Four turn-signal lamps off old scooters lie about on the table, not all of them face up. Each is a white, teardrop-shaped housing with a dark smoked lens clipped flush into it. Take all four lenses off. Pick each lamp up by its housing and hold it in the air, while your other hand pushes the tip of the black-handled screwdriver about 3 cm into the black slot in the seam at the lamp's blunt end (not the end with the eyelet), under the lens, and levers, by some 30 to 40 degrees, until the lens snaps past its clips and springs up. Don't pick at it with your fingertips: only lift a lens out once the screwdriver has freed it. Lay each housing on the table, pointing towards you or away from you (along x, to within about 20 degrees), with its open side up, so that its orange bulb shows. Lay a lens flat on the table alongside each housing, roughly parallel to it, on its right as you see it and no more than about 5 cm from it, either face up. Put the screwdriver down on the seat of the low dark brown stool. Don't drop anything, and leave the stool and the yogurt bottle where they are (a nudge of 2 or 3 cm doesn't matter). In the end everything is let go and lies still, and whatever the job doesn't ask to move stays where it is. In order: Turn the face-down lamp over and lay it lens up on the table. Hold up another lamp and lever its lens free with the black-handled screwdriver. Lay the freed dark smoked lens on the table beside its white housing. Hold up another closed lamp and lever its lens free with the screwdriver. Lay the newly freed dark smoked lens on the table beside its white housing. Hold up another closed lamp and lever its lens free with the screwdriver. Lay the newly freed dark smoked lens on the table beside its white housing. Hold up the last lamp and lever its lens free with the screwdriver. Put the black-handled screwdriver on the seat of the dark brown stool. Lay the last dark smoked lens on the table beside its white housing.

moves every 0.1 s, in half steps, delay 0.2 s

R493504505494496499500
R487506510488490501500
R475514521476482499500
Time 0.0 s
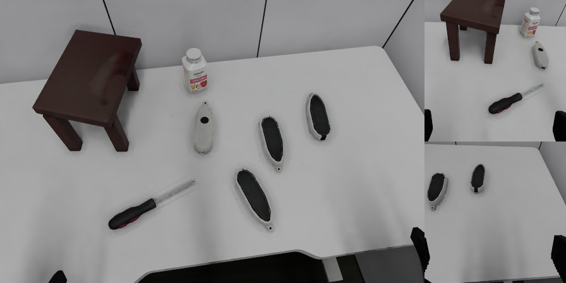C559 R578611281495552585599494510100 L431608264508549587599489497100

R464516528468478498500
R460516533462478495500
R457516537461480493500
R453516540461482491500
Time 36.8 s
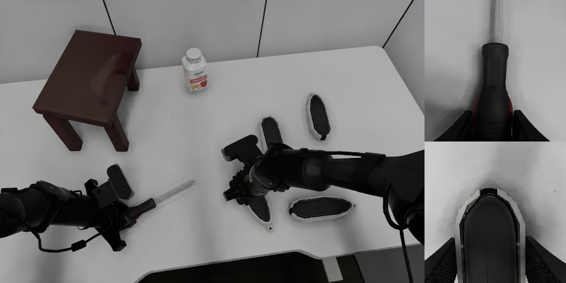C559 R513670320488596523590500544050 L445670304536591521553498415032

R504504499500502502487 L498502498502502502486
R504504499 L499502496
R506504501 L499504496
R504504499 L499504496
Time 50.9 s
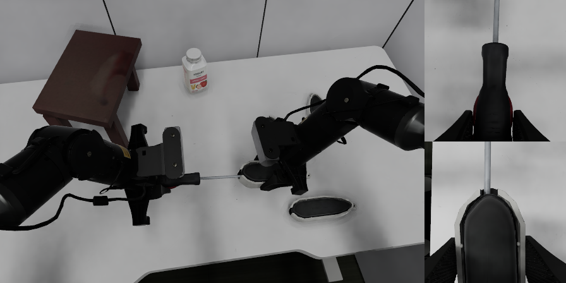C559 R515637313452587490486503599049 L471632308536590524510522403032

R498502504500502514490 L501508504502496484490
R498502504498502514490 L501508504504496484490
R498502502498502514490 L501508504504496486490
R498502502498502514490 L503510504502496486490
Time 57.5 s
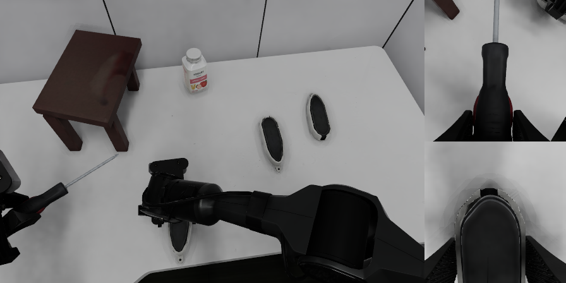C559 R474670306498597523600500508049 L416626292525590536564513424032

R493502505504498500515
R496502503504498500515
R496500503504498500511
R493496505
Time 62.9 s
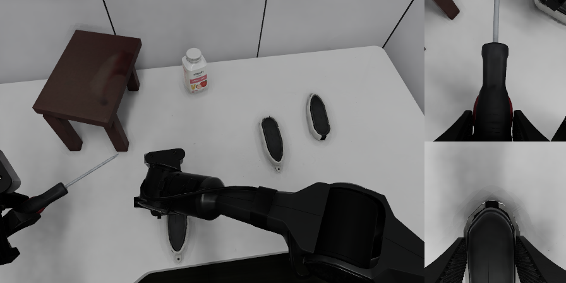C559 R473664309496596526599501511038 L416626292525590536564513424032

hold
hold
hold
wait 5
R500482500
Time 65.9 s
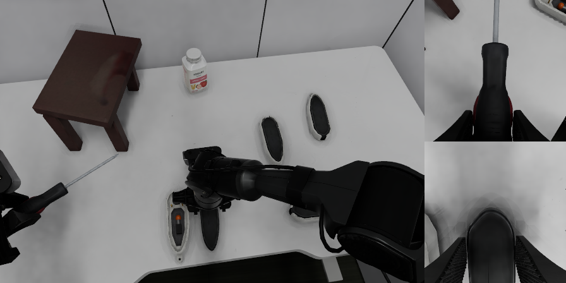C559 R490670311497599515599501510038 L416626292525590536564513424032

R500512498498500498512
R500512498498500498506
R500512498
R500512498
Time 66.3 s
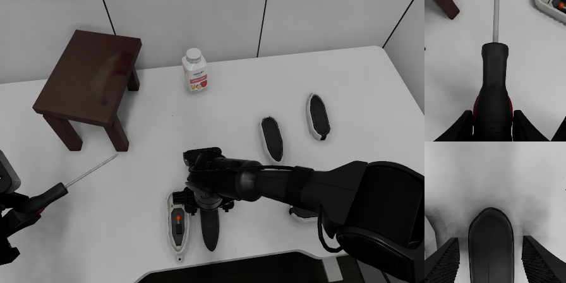C559 R490671311497599515599501510050 L416626292525590536564513424032

R500508498
R498504500
hold
hold
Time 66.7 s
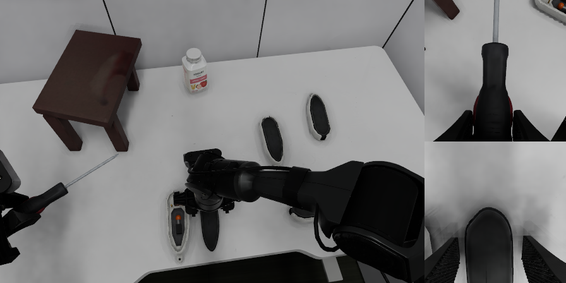C559 R491672311498599514599500510050 L416626292525590536564513424032

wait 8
R500480500
R500462498
R516434514
R533412530
R548426548502498500507
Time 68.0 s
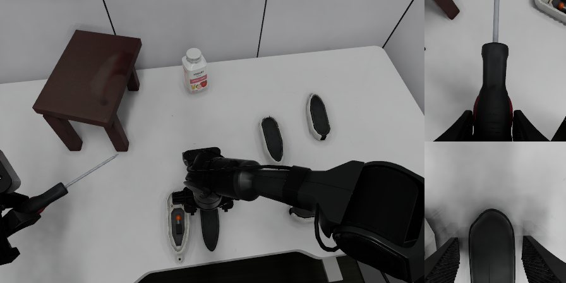C559 R491669311498599514600500510050 L416626292525590536564513424032

R557450557502498500507
R559470558502498500500
R563478558504496500506
R566478556504496500506
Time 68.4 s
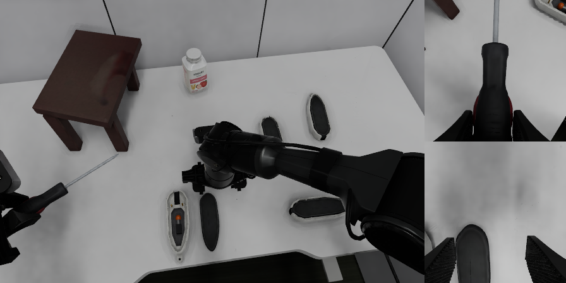C559 R499659323497599516600501509058 L416626292525590536564513424032

R562480556
R559478560506496501506
R559478560508496501505
R555476559508496503500
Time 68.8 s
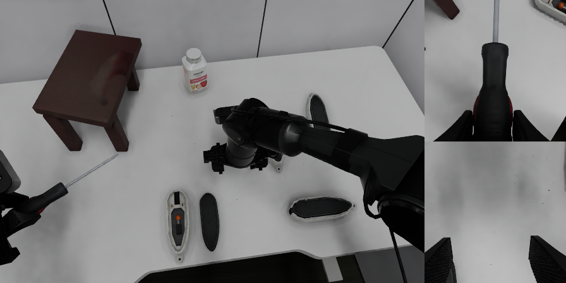C559 R508657331498598517600500510065 L416626292525590536564513424032

R557478563510494503505
R556478565510494501505
R549478560510494501500
R543480556510496503500
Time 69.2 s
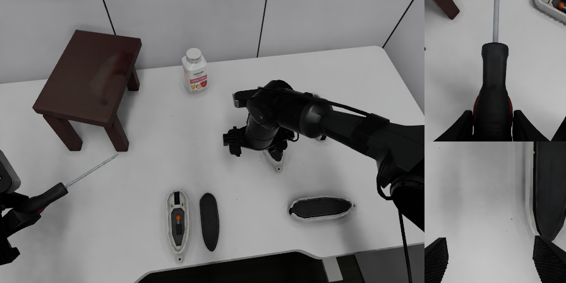C559 R518656341497598520599500511071 L416626292525590536564513424032

R536486549510496501500
R531490542508496501500
R522492533506496501500
R517502526504496500500
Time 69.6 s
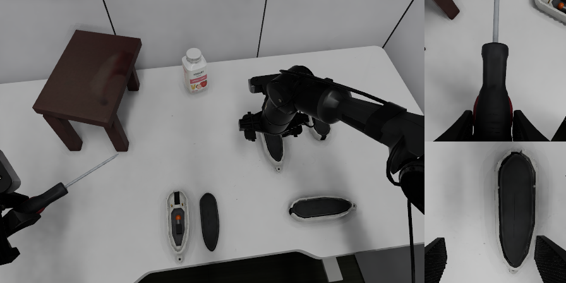C559 R525654349496597524599501512071 L416626292525590536564513424032

R514508520
R512510518
R510508515
R508506515
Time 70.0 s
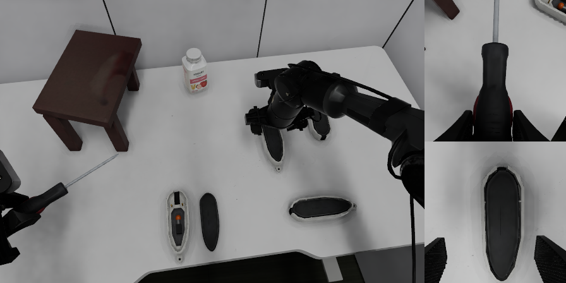C559 R528655352497597525599500513071 L416626292525590536564513424032

R508506515
R506506515
R502504512
R499502508
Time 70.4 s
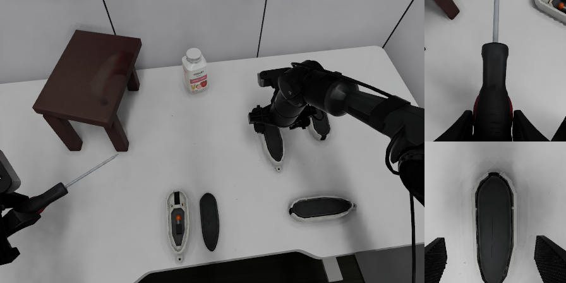C559 R530656354497597525599500513071 L416626292525590536564513424032

R498500504
R498498504
R498498504
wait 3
R499514508
R498530514
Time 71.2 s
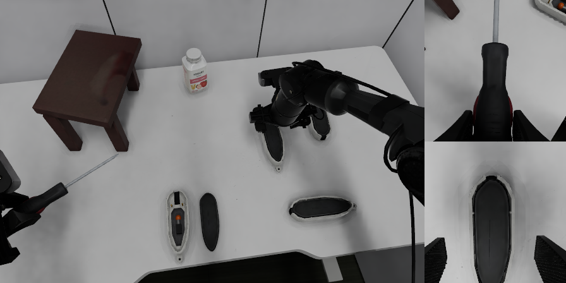C559 R530657355496597525599500513071 L416626292525590536564513424032

R500544516
R500546514
R499540512
R499528508
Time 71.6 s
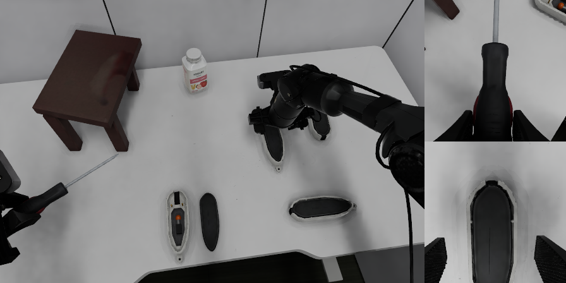C559 R530663357496597525599501513071 L416626292525590536564513424032

R500522504
R500518504
R502520502
R502520502
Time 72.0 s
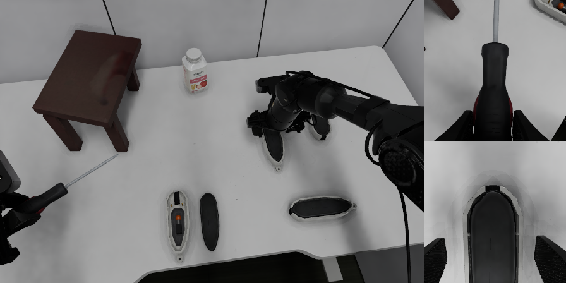C559 R529667358495597526599501514071 L416626292525590536564513424032

R502518500
R502518500
R502518498
R504514499
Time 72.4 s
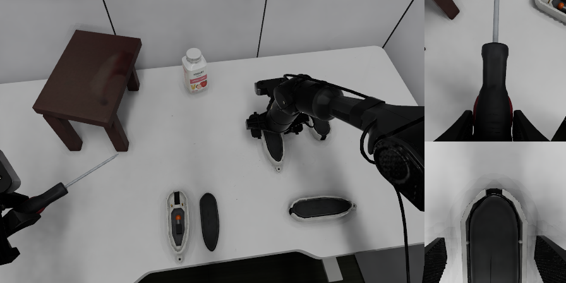C559 R529669359495596526599501514071 L416626292525590536564513424032

R504508497
R504506497500500498464
R504504497500500498464
R505504495500500498478
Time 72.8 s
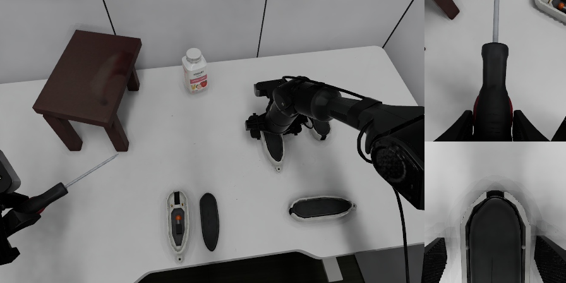C559 R529671359495596526599502514058 L416626292525590536564513424032

R505504495500498498487
R505504495500500498487
R505504495500500498487
R505504495
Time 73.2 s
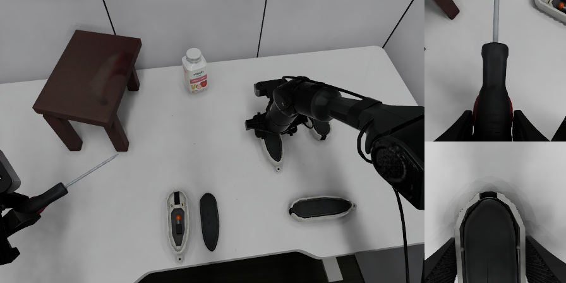C559 R529670359495596526599502514050 L416626292525590536564513424032

R505504495
R505506495
R505504495
R505504495
R505506495
R505506495
R505506495
R505506495
R505504495
R505506495
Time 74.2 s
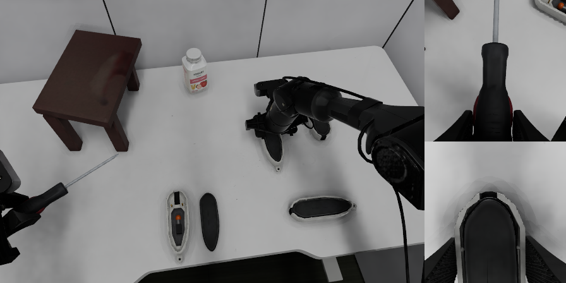C559 R529670359495596527599502513050 L416626292525590536564513424032

R503506494
R503506494
R503506494
R503506494
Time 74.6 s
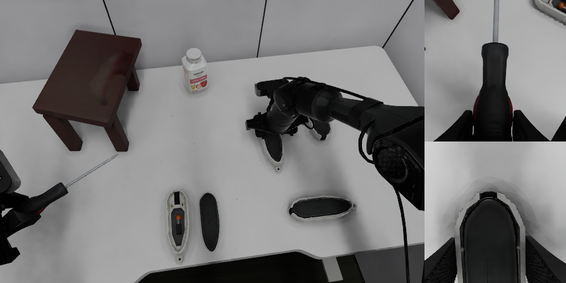C559 R529670359495596527599502513050 L416626292525590536564513424032

R503506494
R503506494
R503504494
R502504496
R502504496
R502504496
R502504496
R500504496
R500504496
R500504496
R501480492
R499456488
R497434475494488497490
R492410469496476500490
R483412476500476502490
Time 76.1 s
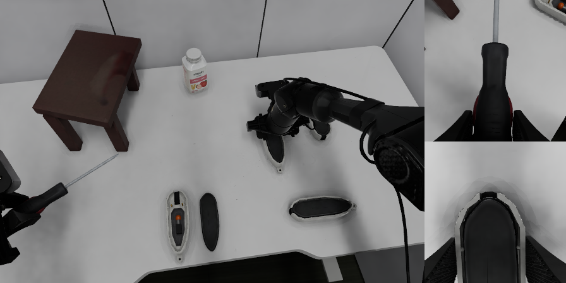C559 R531668356497597524599499517050 L416626292525590536564513424032

R475420473499470506490
R474428467497462506490
R474432463497454506490
R473436460497452508490
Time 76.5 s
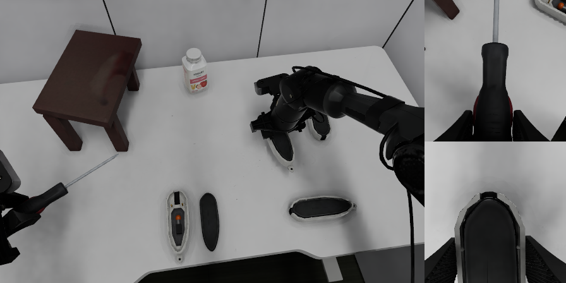C559 R530659352495598520595499532050 L416626292525590536564513424032

R473440460499452510490
R473442460499452510490
R475442461501450512490 L515500506500508502490
R475444461501450512490 L531500512500516502490
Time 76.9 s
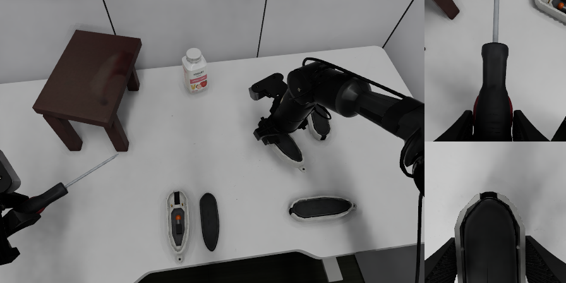C559 R528653345488598514582502557050 L416626292525590536564513424032

R474446463502452512490 L554500521499528506490
R476448465502456512490 L569498529499534506490
R479454475502468512490 L557498529501526506490
R479456477504470513490 L559496531503524506490
